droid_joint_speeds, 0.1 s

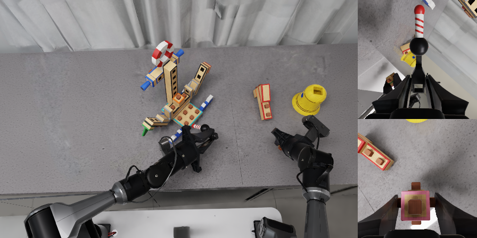R joints -17 64 -48 8 48 24, 271 -356 79, 49 -9 -87, -63 -73 -28, 53. L joints -59 85 -58 -74 -11 -59, 273 -95 157, 62 -72 -32, 63 22 74, 20. Camera -6 -8 888, 42 1 -91, -2 -100 -2

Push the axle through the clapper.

[0.28, 0.16, -0.21, 0.27, -0.05, 0.34, 0.87, -0.15, 0.40, -0.26, 0.13, -0.33, -0.43, 1.00]
